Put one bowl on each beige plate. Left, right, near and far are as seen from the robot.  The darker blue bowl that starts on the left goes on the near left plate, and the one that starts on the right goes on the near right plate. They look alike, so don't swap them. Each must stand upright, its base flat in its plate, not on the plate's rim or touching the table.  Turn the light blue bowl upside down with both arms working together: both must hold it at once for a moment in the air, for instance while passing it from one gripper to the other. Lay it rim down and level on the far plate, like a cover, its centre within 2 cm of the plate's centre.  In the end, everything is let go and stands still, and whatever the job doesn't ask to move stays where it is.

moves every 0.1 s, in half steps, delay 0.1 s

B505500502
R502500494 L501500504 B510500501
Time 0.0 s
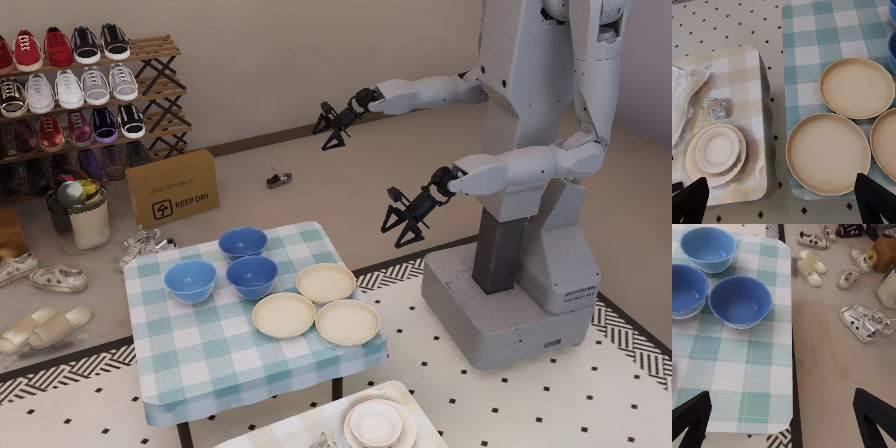C535 R482743724422560480464483592089e627714769 L533749589430564468469513594090e672714646 E500555

R502500494 L499500504 B515500500
R501500496 B519500500
R501500496 B520500500
R501500496 B520500500
B520500500
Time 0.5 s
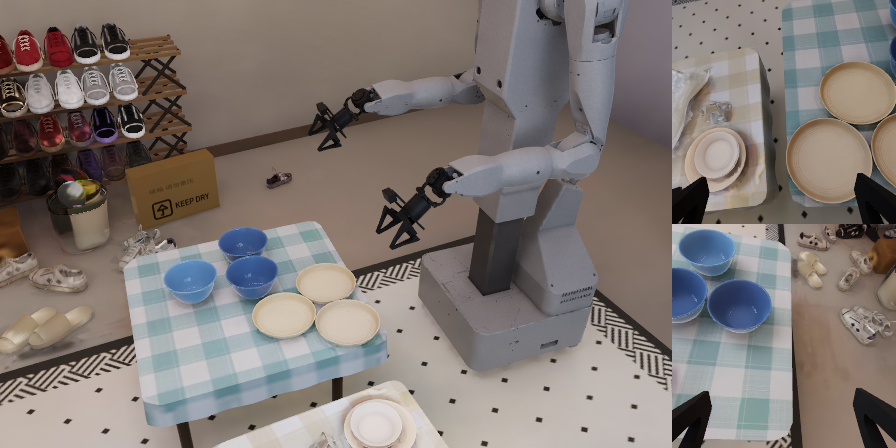C535 R477743723422560480464483592089e623714768 L528749587430564468469513594090e667714645 E500555

B520500500
B520500500
B520500500
B520500500
B520500500
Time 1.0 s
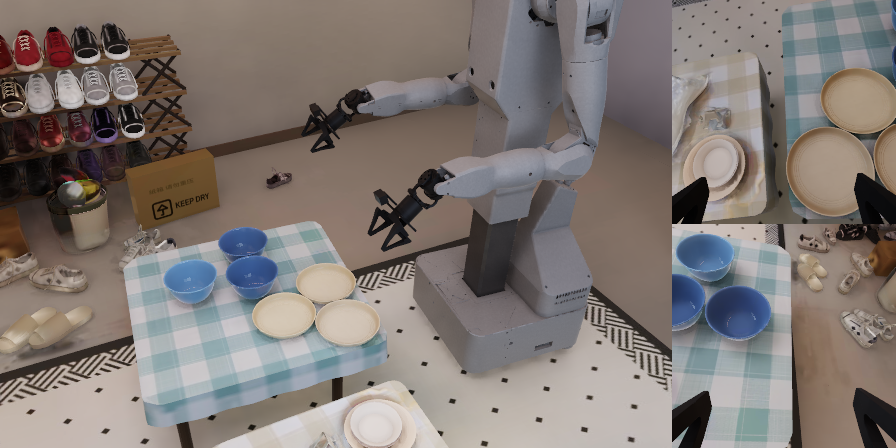C535 R472743721422560480464483592089e618714766 L523749586430564468469513594090e662714643 E500555

B520500500
B520500500
B520500500
B520500500
B520500500
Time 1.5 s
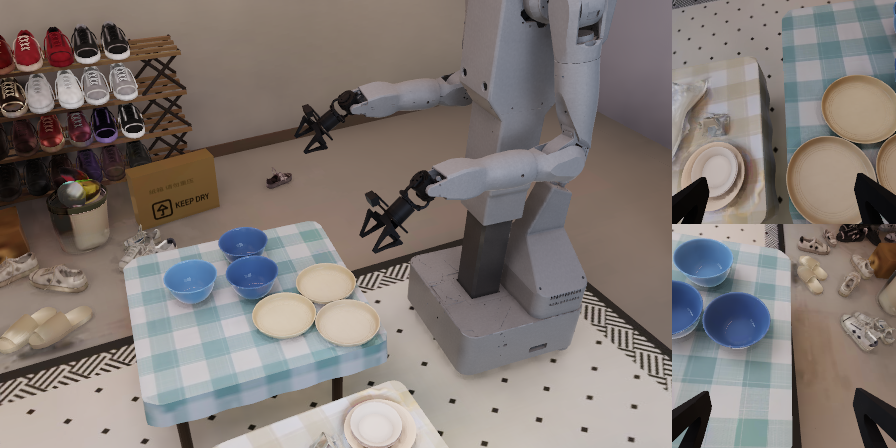C535 R466743719422560480464483592089e612714764 L517749584430564468469513594090e657714641 E500555

B520500500
B520500500
B520500500
B520500500
B520500500
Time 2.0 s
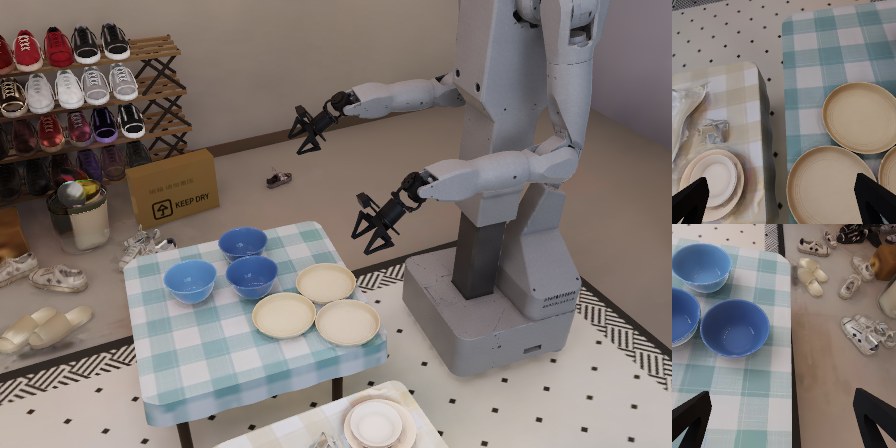C535 R460743717422560480464483592089e606714762 L511749581430564468469513594090e650714639 E500555

B520500500
B520500500
B520500500
B520500500
B520500500
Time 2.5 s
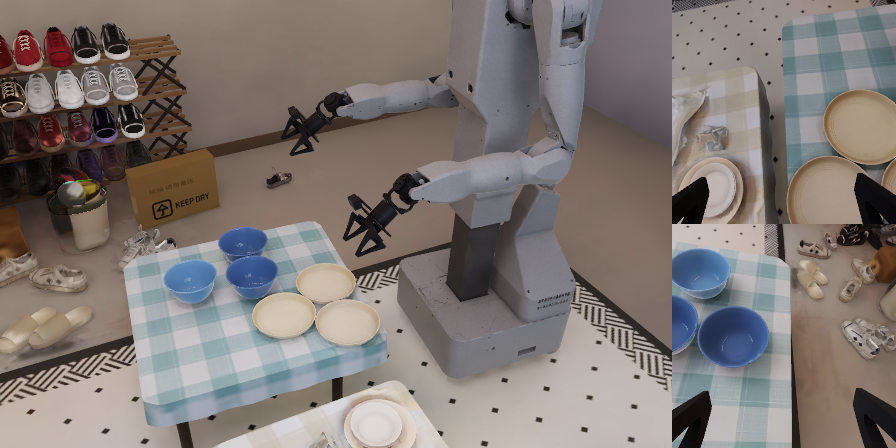C535 R455743715422560480464483592089e600714760 L506749580430564468469513594090e645714637 E500555

B520500500
B520500500
B520500500
B521500500
B521500500
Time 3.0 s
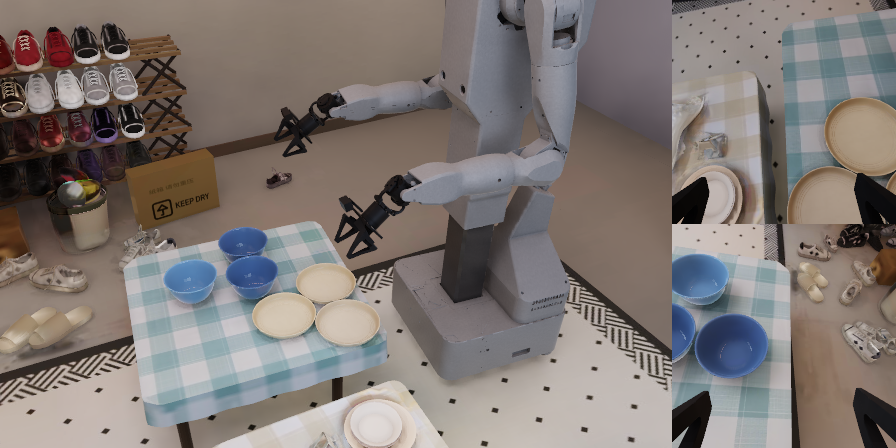C535 R449743713422560480464483592089e594714758 L499749577430564468469513594090e639714635 E500555

B521500500
B520500500
B520500500
B520500500
B520500500
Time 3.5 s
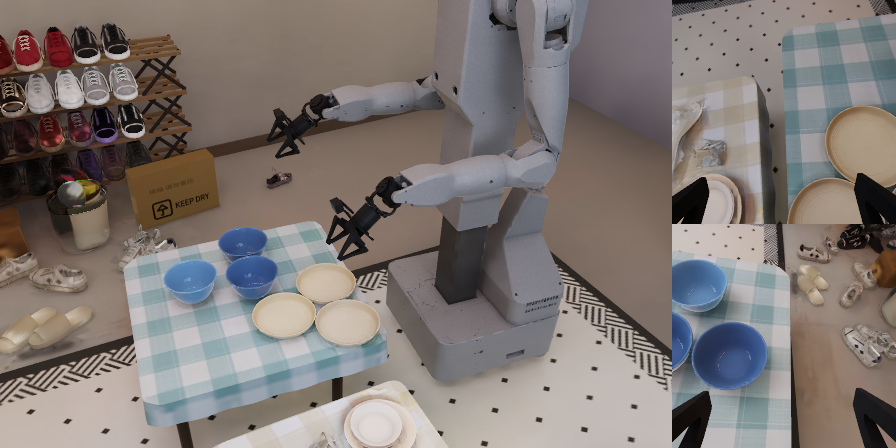C535 R443743711422560480464483592089e588714756 L494749575430564468469513594090e633714633 E500555

B520500500
B520500500
B520500500
B520500500
B520500500
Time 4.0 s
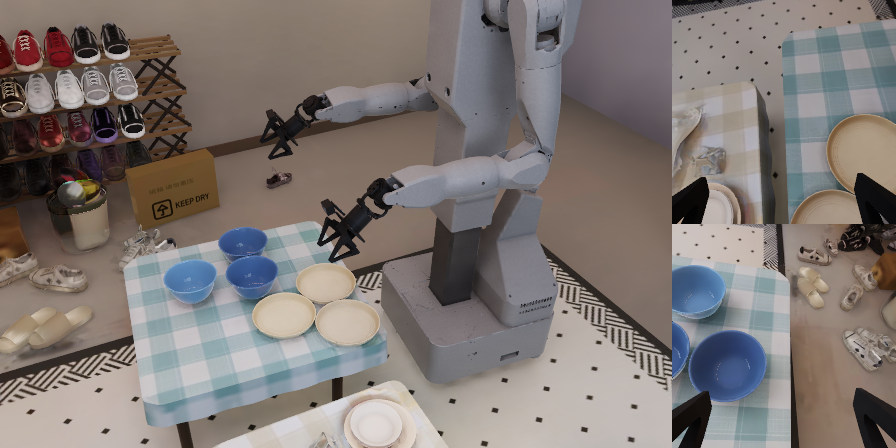C535 R437743709422560480464483592089e583714754 L488749574430564468469513594090e628714631 E500555

B520500500
B520500500
B520500500
B520500500
B520500501
